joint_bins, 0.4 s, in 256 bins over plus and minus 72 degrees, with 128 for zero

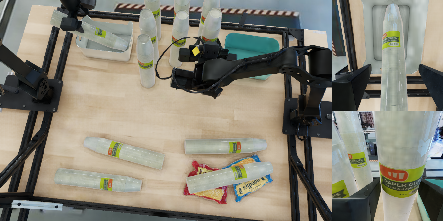R joints -3 113 75 -44 78 83, 189 -102 165, 98 -3 -20, -3 -100 0, 50. L joints 66 87 73 -73 8 66, 235 321 151, -1 -13 -99, -100 4 0, 73. Camera -297 2 891, 31 1 -95, 9 -100 1

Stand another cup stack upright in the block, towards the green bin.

128 131 126 131 128 130 29 133 126 113 140 127 133 238
